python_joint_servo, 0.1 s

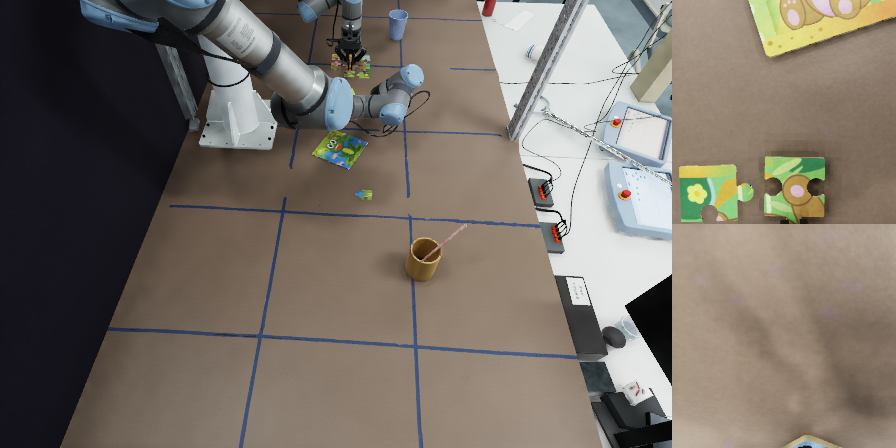R joints 34 -22 27 -38 150 114, 432 93 19, -52 40 -75, -60 -80 0, 0. L joints -34 -99 -102 -110 -112 27, 383 353 21, 0 0 -100, -100 4 0, 10. Camera 408 -1134 1004, -3 57 -82, 100 5 0
right.servo_j([0.588, -0.377, 0.472, -0.664, 2.625, 1.995])
right.gripper.move(0.000)
left.servo_j([-0.591, -1.721, -1.781, -1.923, -1.962, 0.465])
left.gripper.move(0.010)

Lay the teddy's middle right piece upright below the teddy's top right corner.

right.servo_j([0.588, -0.382, 0.472, -0.668, 2.624, 1.994])
left.servo_j([-0.596, -1.710, -1.782, -1.931, -1.965, 0.433])
left.gripper.move(0.000)
